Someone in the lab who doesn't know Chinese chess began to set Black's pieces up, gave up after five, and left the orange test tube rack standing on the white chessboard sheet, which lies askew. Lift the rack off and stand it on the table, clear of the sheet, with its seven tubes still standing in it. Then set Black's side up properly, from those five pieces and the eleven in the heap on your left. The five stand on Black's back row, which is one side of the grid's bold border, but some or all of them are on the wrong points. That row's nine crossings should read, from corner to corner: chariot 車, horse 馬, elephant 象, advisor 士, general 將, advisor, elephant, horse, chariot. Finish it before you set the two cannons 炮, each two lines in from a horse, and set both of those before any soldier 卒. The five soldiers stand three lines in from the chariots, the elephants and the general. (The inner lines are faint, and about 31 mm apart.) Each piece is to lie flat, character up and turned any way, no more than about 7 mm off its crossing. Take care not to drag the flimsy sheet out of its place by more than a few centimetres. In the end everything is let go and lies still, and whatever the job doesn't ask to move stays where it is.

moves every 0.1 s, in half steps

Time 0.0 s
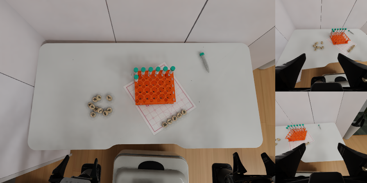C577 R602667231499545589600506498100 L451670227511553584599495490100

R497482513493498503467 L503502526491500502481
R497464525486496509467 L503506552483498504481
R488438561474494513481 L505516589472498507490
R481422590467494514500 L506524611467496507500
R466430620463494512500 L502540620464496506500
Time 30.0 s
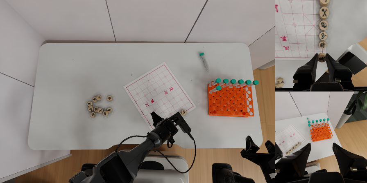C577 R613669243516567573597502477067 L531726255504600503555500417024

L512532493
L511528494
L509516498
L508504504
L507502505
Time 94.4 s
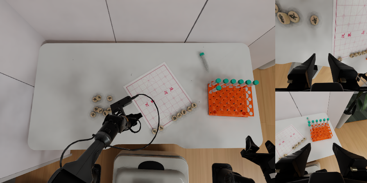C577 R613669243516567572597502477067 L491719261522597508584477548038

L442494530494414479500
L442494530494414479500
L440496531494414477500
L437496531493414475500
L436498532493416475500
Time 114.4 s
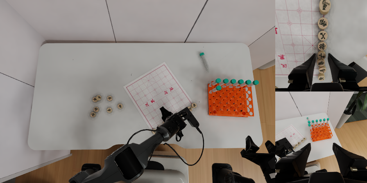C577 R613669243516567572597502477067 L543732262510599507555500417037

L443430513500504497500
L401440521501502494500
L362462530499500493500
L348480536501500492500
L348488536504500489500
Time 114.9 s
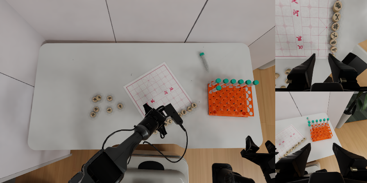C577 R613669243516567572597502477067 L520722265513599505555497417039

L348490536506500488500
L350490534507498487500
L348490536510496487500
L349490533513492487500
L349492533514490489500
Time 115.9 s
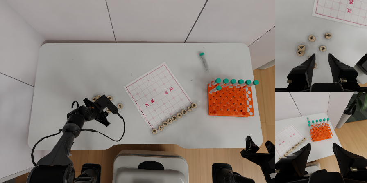C577 R613669243516567572597502477067 L458722276524595520570497429039

L410518516507482499500
L449516508503490500500
L477508500
L492504499
L496502498
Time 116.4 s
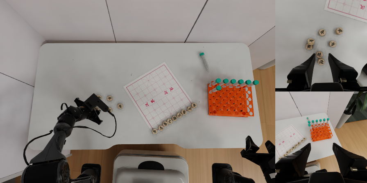C577 R613669243516567572597502477067 L450723278523594524574499433039

L496502498
L496502498
L497502497
hold
hold
hold
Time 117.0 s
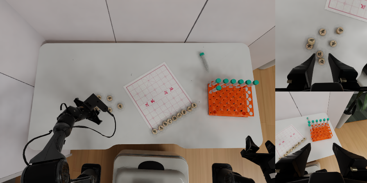C577 R613669243516567572597502477067 L449724278523594524574499433039

L494520499
L486540501
L487550500
L491548502
L497538505
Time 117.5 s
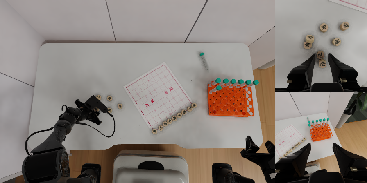C577 R613669243516567572597502477067 L448731277524594523574498433039

L498530507
L499518506
L500508503
hold
hold
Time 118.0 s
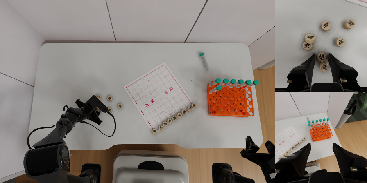C577 R613669243516567572597502477067 L447735278523594524574499433039

hold
hold
L500500500500498500492
L500500500500498500492
L500500500500500500465
L500500500500500500468
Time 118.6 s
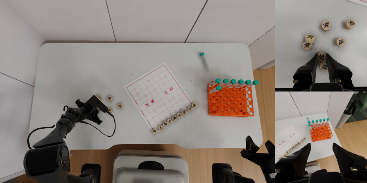C577 R613669243516567572597502477067 L447735278523594524574499433025

L501484502500500500477
L501466502500500500477
L508442504499500498477
L517426505
L563422511500510500490
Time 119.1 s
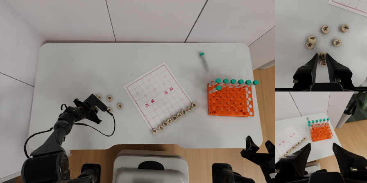C577 R613669243516567572597502477067 L448727279523594524575499434025

L605428515498518501490
L643450518498524501490
L656468517497524503490
L662482518498520501490
L662492518497516503490
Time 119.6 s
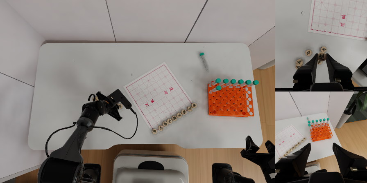C577 R613669243516567572597502477067 L478719283525595520564499423025

L660496516497512503490
L662496518498508501490
L660496519
L660496519
L659496518
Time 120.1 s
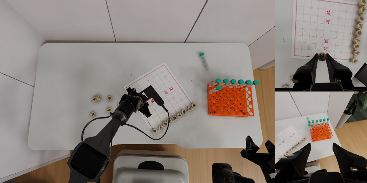C577 R613669243516567572597502477067 L512720287526595517560498420024

L659494518501496502490
L657496519
L657498519503494500490
L653504517503494500490
L648508517503494500490
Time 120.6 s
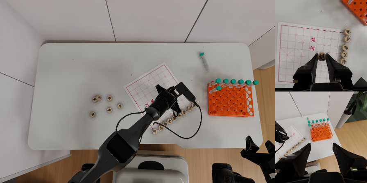C577 R613669243516567572597502477067 L546722291526595519563499422024

L617512513
L586514510
L545506505
L514496504
L499490506
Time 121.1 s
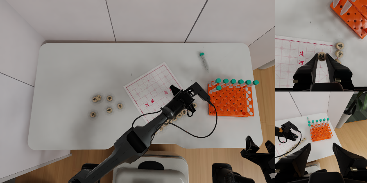C577 R613669243516567572597502477067 L560727291525595518563498423024

L499486506
L501486507
L501484507
L501488504
L501494502
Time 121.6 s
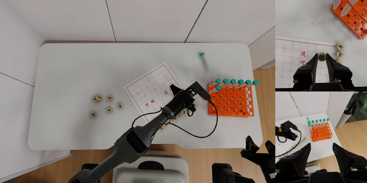C577 R613669243516567572597502477067 L560726292524595520564499423024

L500496500
L500496500
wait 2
L505506493
L508516488
L506530492
L506538495
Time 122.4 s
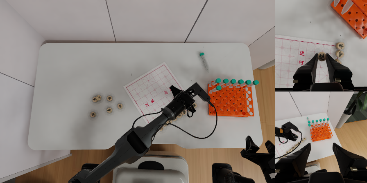C577 R613669243516567572597502477067 L560728291524595519564500423024

L508538501
L505538503
L504530502
L504518502
L504510502502500499504
